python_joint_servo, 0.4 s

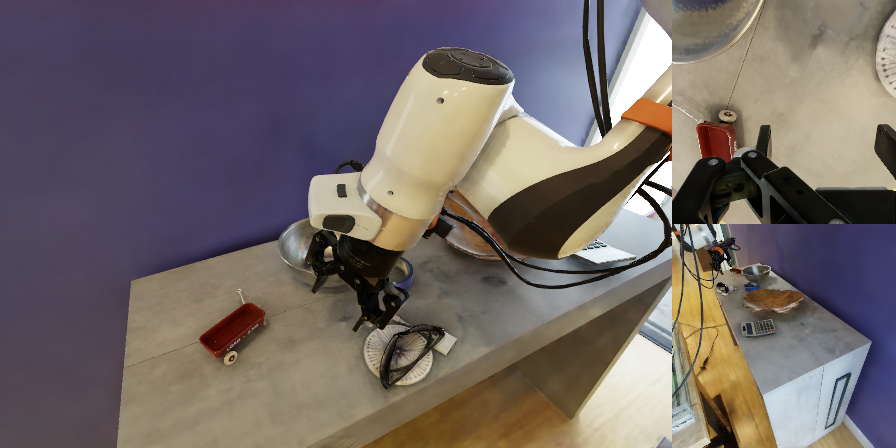R joints 43 45 12 -96 -40 155 -25, 441 604 94, 30 18 -94, -88 -32 -34, 76. Camera 153 773 446, 73 -43 -54, -51 -86 -1
arm.servo_j([0.751, 0.782, 0.211, -1.669, -0.700, 2.710, -0.432])
arm.gripper.move(0.076)

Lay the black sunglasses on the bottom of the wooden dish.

arm.servo_j([0.627, 0.659, 0.334, -1.836, -0.522, 2.555, -0.507])
